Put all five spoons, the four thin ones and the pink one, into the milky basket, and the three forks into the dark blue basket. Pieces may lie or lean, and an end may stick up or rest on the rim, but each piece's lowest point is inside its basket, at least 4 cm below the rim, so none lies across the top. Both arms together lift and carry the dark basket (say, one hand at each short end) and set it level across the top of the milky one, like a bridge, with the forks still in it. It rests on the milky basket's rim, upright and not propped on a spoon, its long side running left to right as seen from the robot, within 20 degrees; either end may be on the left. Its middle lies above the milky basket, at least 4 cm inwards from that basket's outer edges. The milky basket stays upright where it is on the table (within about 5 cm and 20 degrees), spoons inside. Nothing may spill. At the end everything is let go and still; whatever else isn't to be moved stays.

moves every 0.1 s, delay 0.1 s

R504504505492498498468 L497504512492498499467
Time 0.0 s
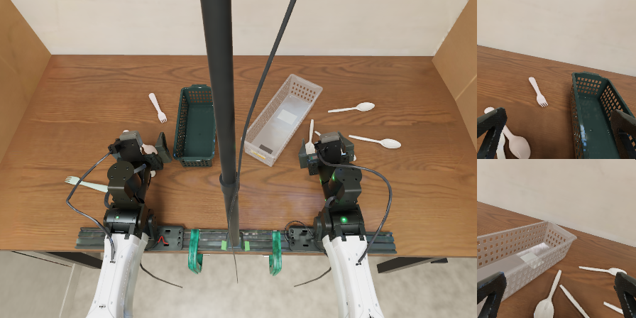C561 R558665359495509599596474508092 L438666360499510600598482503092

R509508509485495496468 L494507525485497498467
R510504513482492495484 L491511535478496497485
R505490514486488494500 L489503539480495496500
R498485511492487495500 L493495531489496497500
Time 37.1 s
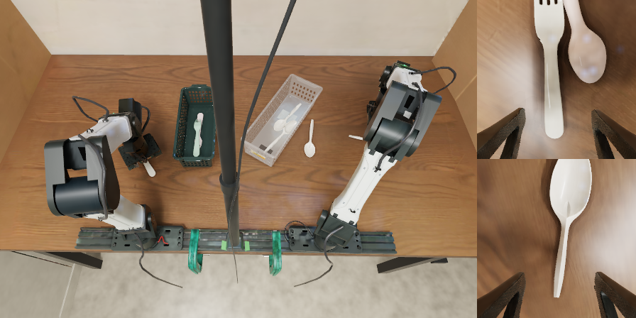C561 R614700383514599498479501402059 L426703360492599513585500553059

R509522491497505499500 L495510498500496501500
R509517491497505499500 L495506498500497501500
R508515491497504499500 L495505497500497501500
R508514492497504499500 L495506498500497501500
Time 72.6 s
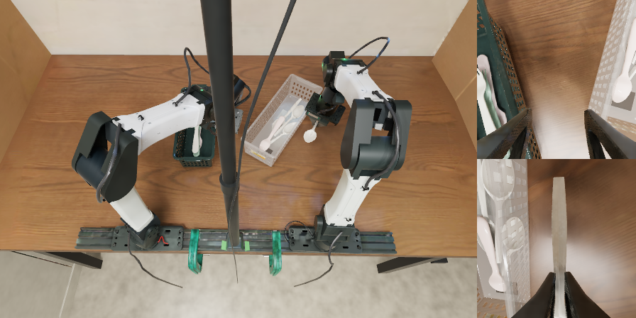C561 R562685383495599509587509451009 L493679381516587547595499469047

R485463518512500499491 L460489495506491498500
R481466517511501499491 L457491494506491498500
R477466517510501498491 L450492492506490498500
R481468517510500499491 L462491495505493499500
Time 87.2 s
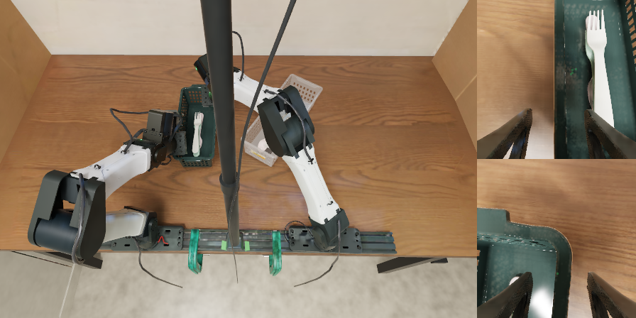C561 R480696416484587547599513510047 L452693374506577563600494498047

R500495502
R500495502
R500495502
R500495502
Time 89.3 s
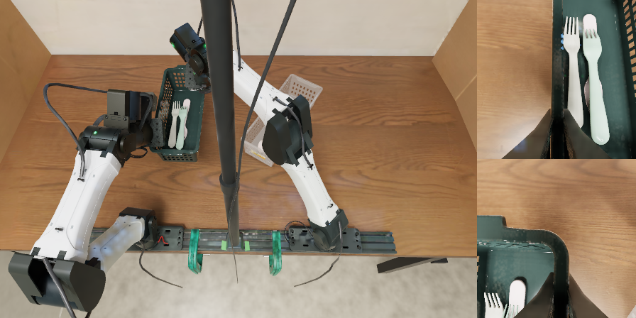C561 R478661403490585551599514497008 L447659362512577563599492492008

R543489491499512499493 L520492513500520503492
R546494491499513499493 L523497515500520503492
R534495494499508500493 L516498512501515503492
R534493494500508500493 L517497514501515503492
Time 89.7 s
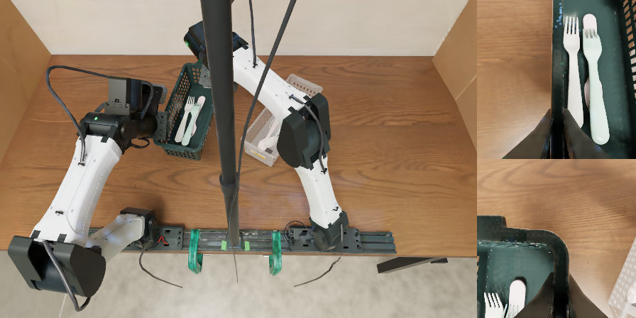C561 R492659401500586551597513480008 L454657366523577560596490475008

R536494493500509501493 L519497515501516504492
R543494491499511500493 L525497518501519503492
R531494493500507500493 L517498513502515503492
R530494492500508500493 L518498513502515503492
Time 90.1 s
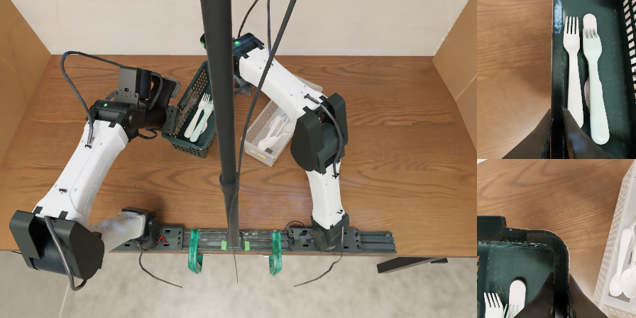C561 R502659400506586551593513467008 L460657370531577556592491462008

R534495491499509500493 L521499515501516503492
R541495491499512500493 L527497519502519503492
R544496489499513500493 L530498521502520502492
R544497487499514500493 L531501520501521502492
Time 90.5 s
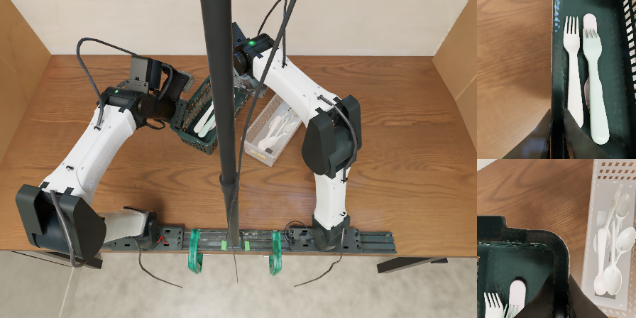C561 R514659398514586550587513453008 L468657375539577551585491449008

R541495486499513501493 L530501519502520502492
R541495486499514501493 L532500520502521502492
R541495485499514501493 L533500521502522503492
R537497486499513502493 L531501520502521503492
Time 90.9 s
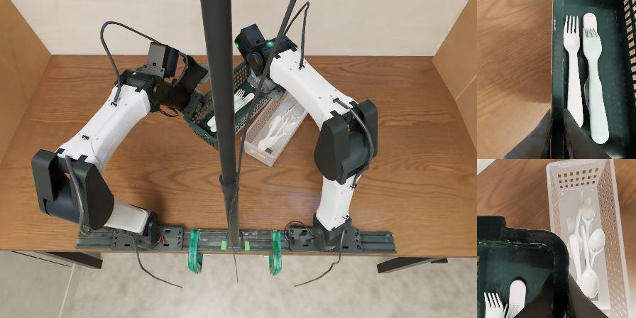C561 R529658395524585547577513437008 L480657382548577542573491433008

R535498485498513502493 L532502518502520502492
R535498484498514502493 L533502519502521502492
R533498485498513502493 L533502518501520502492
R532499485498514502493 L534503519502521502492
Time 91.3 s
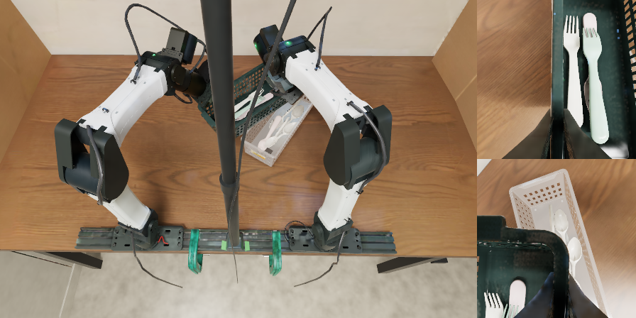C561 R544658391533585541561514422008 L493656389556577531557491418008

R531500485498514502493 L535503519502521502492
R530500486498514502493 L535504519502521501492
R527502485499514502493 L534507518502521501492
R522504485499513502493 L531508517503520501492
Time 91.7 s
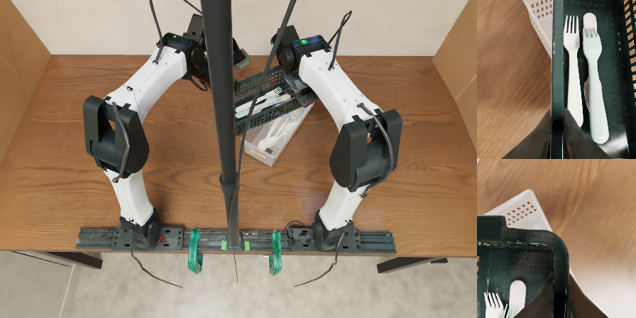C561 R554658388539585535547514413007 L503656394560577521543491410008

R518504486499511502493 L527509515503518501492
R514503488499509502493 L521509512502515501492
R508505488498507502493 L517511509502514501492
R504506489498506502493 L513513507502513501492
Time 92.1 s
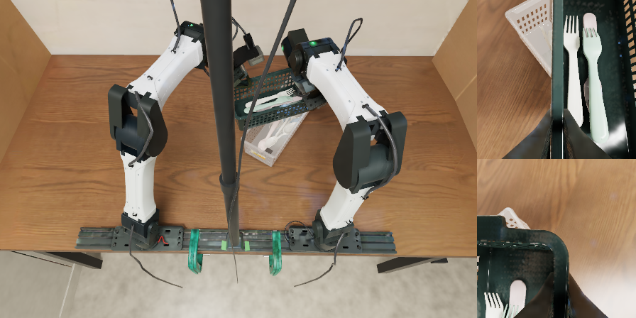C561 R561660385544585529533515407007 L512658399562577511528492404008

R502507490498505502493 L510514506502512500492
R501507491498504502493 L509514505502511500492
R500507491498503502493 L508514504501510501492
R500507491498503502493 L508513504501510501492
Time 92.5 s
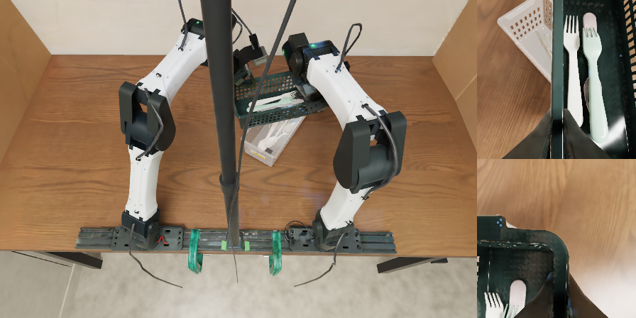C561 R562662383546585526526515405007 L514660401563577508522492403008

R500507491497503502493 L508513504501510501492
R500505492497502502493 L507512503501509500492
R499503494498500502493 L506511502501507500492
R498503495497499502493 L504510501501505500492
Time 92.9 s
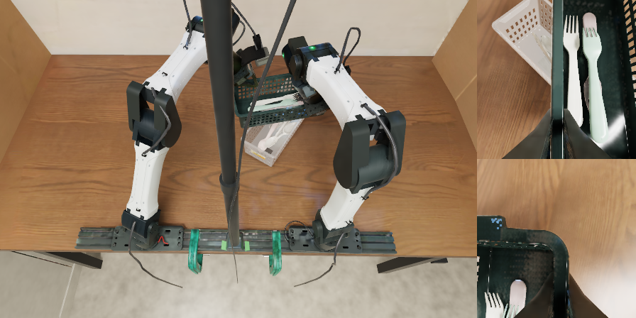C561 R563663382547585524521516403007 L516661402564577504516492402008

R498503494497498502493 L502509500501505501492
R498502495497498502493 L502509500501504501492
R498502495497498502493 L502509500501504501492
R498502495497498502493 L502509500501504501492
R498502496497498502493 L502508500501504501492
R498502495497498502493 L502509500501504501492
R498502495497498502493 L502508500501504501492
R498502496497498502493 L502509500501504501492
R498502496497498502493 L502509500501504501492
R498502496497498502493 L502508500501504501492
R498502496497498502493 L502509500501504501492
R497509496497498502493 L502516500501504501492
R497517496497498502493 L502524500501504501492
R497521496497498502493 L501529500501504501492
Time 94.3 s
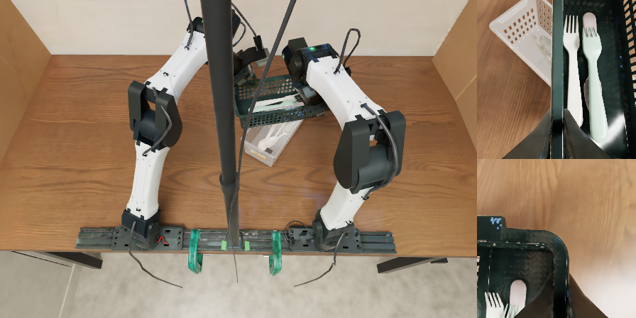C561 R563664381548585523520515403007 L516663402564577503515491402008

R496519497498497502493 L499526500501504501493
R494515499498496503493 L497520500502503501493
R494512499498496503493 L496517500503503502492
R493507500499496503537 L496511500503503502537
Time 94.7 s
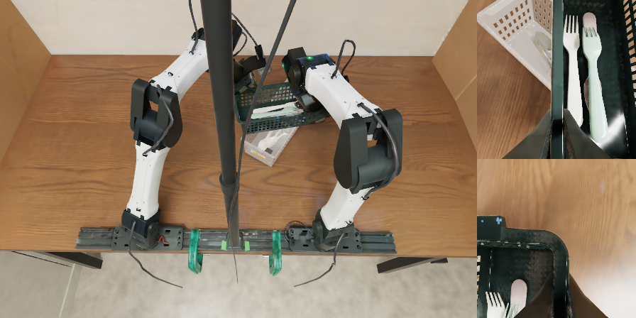C561 R564671380548585521519514403007 L518670401565576501513489402008

R493505500499496503537 L495508501503502502536
R496505499498497501525 L497505499502503501523
R499508498 L499502498
R499509499 L499500497
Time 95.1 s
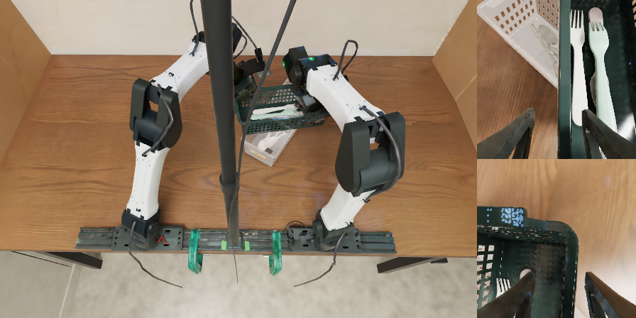C561 R562670380544587524523515404043 L517672402563578503514493401043

R500509499 L499500498
R496492496498501499506 L493484497500502499507
R493475494498501499506 L487467497500502499507
R487452495 L481444499
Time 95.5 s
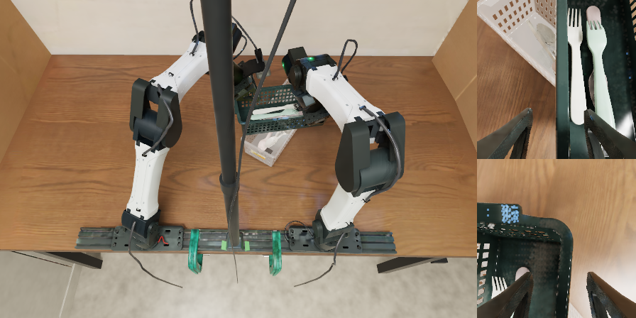C561 R562668378544587522524512404047 L516671401562579501513491401048

R483437500504503500500 L478429505505502497500
R487457504505504501500 L483450508505501496500
R493484509505505500500 L493478509504502496500
R499506507500505498500 L498500503500502497500
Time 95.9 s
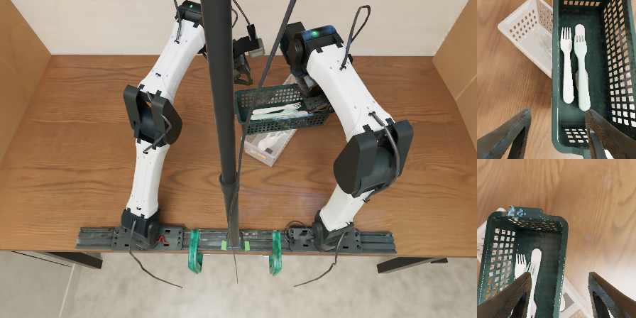C561 R557649377542587525525516405049 L510651401562579504513495401049

R499509506498504498500 L499504501498502498500
R500509506498504498500 L499501500499502497500
R500508506498503498500 L499499499499502497500
R500508506499503498500 L499499500499502497500
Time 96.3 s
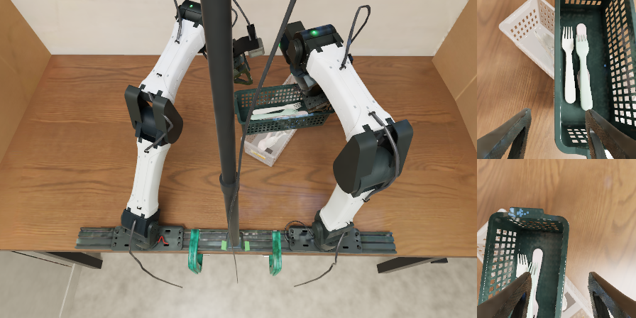C561 R557650376543587525525515404049 L510653401561579503513494401049

R500508506499503498500 L499499500499502497500
R500508506499503498500 L499499500499502497500
R500508505498503498500 L499499500499502497500
R500508505498503498500 L499499500499502497500
R500508505498503498500 L499499500499502497500
R500508506499503498500 L499499500499502497500
R500508506499503498500 L499499500499501497500
R500508506498503498500 L499499500499501497500
R500508505498503498500 L499499499498501497500
R500508506499503498500 L498499499498501497500
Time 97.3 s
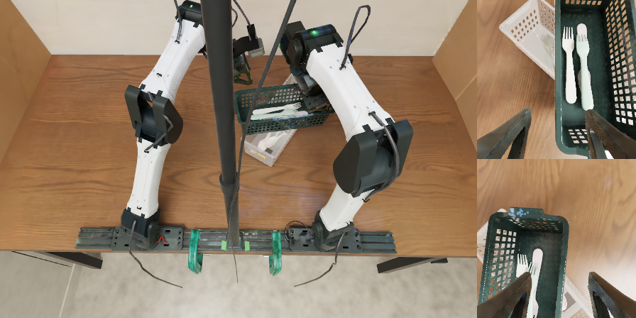C561 R557650376543587525525515404049 L510653402562579504512495401049

R500508506499503498500 L498498499498501497500
R500508505498503498500 L499499499498501497500
R500508505498503498500 L499498499498501497500
R500508506499503498500 L498498499498501497500
